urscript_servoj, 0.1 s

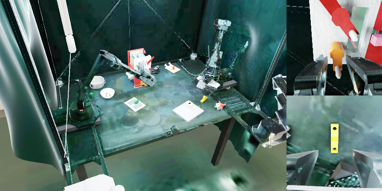R joints 45 -20 60 0 49 21, -128 -344 65, 0 -1 -100, 91 43 0, 55. L joints -6 32 7 86 96 -45, 157 38 197, 100 1 1, 1 -10 -99, 30. Camera -1021 484 936, 73 -30 -62, -38 -93 0
servoj([0.7940, -0.3501, 1.0484, -0.0035, 0.8601, 0.3679]) # right
rq_move(3) # right
servoj([-0.1027, 0.5617, 0.1193, 1.4935, 1.6711, -0.7834]) # left
rq_move(115) # left

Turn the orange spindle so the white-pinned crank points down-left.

rq_move(0) # right
rq_move(135) # left
